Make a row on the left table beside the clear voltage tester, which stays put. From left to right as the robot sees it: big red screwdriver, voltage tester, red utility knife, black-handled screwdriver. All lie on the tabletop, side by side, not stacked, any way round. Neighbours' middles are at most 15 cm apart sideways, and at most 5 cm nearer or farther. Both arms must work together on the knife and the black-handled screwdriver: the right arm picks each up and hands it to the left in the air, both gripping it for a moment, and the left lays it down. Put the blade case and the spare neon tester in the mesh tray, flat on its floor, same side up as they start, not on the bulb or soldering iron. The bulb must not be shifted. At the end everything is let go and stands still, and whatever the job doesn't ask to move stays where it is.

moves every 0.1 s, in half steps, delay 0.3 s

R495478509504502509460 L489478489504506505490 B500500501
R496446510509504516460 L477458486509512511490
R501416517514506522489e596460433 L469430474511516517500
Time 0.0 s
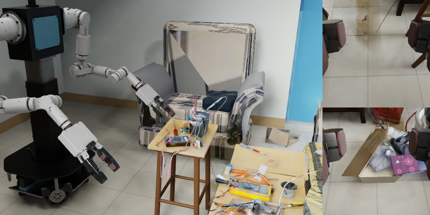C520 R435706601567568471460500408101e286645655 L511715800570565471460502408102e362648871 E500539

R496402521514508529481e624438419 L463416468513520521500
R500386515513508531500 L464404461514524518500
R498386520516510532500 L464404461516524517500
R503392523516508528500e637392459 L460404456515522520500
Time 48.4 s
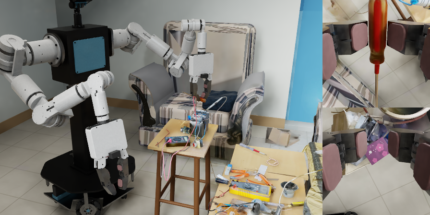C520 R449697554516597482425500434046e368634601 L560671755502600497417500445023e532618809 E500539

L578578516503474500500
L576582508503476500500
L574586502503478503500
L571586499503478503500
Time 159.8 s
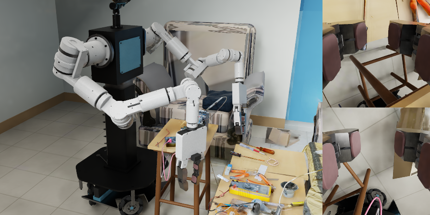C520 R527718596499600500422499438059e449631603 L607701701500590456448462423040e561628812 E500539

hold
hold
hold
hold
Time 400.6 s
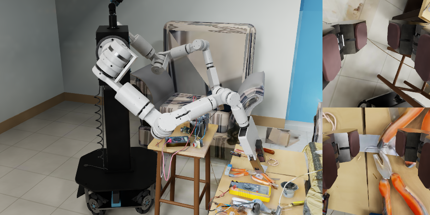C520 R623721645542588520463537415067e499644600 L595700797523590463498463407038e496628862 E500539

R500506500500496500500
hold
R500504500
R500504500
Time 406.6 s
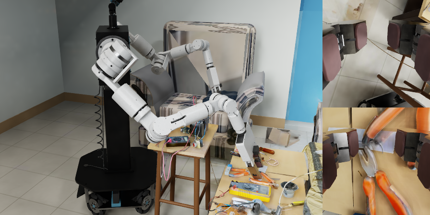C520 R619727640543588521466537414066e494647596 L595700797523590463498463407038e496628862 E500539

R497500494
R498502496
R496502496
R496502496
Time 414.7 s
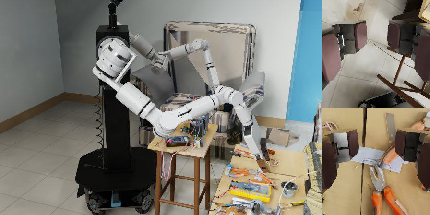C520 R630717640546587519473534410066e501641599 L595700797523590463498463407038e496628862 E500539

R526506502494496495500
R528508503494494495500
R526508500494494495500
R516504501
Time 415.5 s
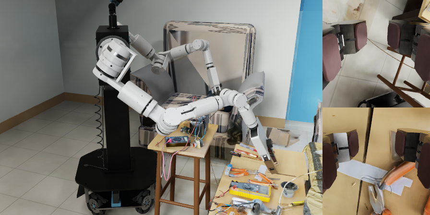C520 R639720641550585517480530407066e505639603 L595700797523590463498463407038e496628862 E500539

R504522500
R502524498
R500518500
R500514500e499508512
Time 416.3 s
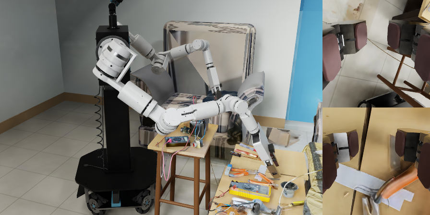C520 R642726641551584517482530406066e505640606 L595700797523590463498463407038e496628862 E500539

R489502487
R489502487
R489502487
R489500487
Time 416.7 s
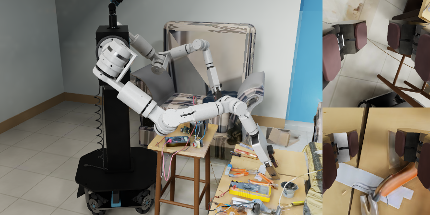C520 R640727640551584517482530406066e503641605 L595700797523590463498463407038e496628862 E500539

R491500487
R489500485
R489500487
R491500487
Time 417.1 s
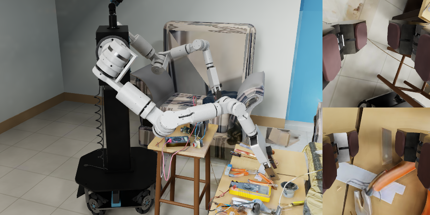C520 R638727637551584517482530406066e501642603 L595700797523590463498463407038e496628862 E500539

R498494498
R503490506
R505474509
R501462508
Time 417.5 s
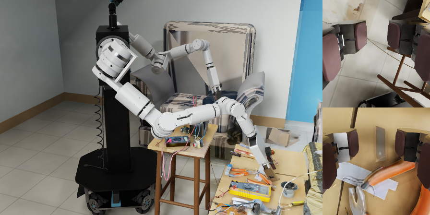C520 R636727635551584517482530406066e500643601 L595700797523590463498463407038e496628862 E500539

R497454506
R492454503
R474452494
R461452488
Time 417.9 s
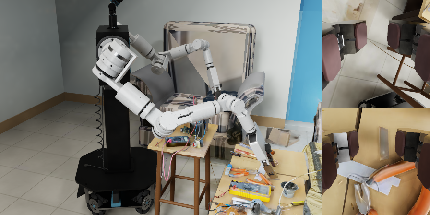C520 R636721637550585517482530406066e500642600 L595700797523590463498463407038e496628862 E500539

R455450484
R449456483
R459462484
R467470487
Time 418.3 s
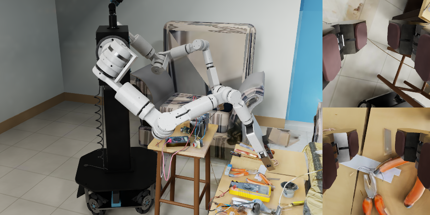C520 R629710635551584517482530406066e498642595 L595700798523590463498463407038e496628862 E500539

R482484494
R496494498
hold
hold
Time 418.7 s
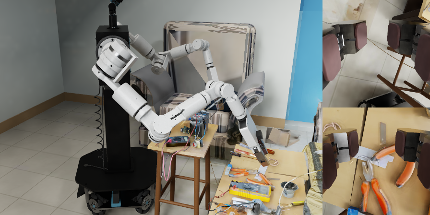C520 R622704633551584517482530406066e494642590 L595700797523590463498463407038e496628862 E500539

hold
hold
hold
hold
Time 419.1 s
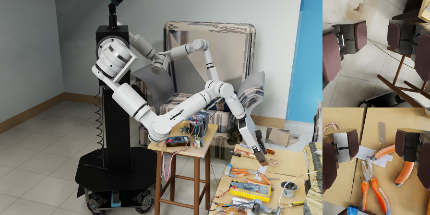C520 R622704632551584517482530406066e494642590 L595700797523590463498463407038e497628862 E500539

hold
hold
hold
hold
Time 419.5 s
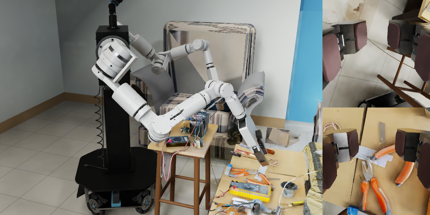C520 R622704632551584517482530406066e494642590 L595700797523590463498463407038e497628862 E500539

hold
hold
hold
hold
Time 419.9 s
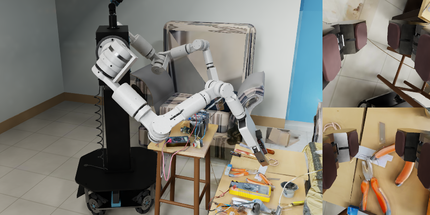C520 R622704632551584517482530406066e494642590 L595700797523590463498463407038e497628862 E500539

done
